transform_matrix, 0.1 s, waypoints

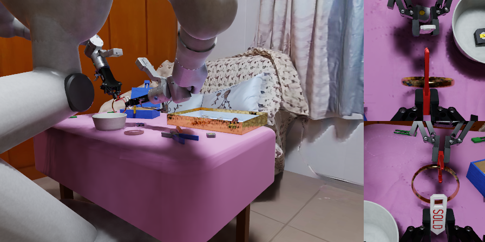R 294 -42 82, 31 92 -25, 95 -30 8, 15. L 327 43 106, -22 -57 -79, -93 37 -1, 7. Camera -518 -566 180, 92 35 -17, 36 -93 -1
right matrix: 0.006 0.950 0.313 0.294 0.261 -0.304 0.916 -0.042 0.965 0.076 -0.249 0.082; gripper: 0.015
left matrix: -0.304 -0.928 -0.217 0.327 -0.733 0.373 -0.569 0.043 0.609 -0.014 -0.793 0.106; gripper: 0.007

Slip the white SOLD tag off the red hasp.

right matrix: -0.053 0.973 0.223 0.290 0.464 -0.174 0.869 -0.059 0.885 0.149 -0.442 0.077; gripper: 0.000
left matrix: -0.308 -0.926 -0.220 0.327 -0.729 0.378 -0.571 0.043 0.611 -0.016 -0.791 0.106; gripper: 0.000
